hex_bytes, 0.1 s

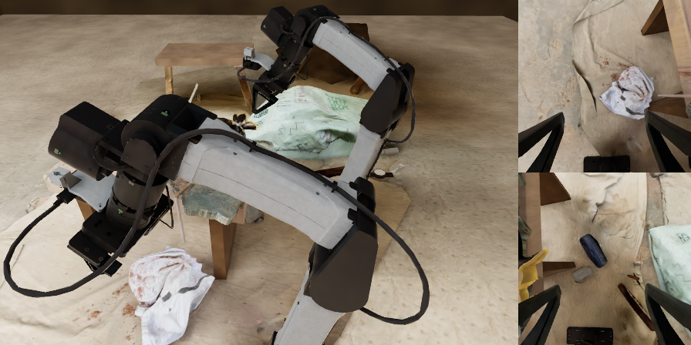R 9 388 901, -47 86 18, 36 0 93, 98. L -210 391 389, -43 87 24, 38 -6 92, 93. Camera 704, 0 56 83, 100 1 0

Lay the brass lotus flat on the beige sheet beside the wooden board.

83C7797B08B587D71D0007F98E67D97177CB7361AC
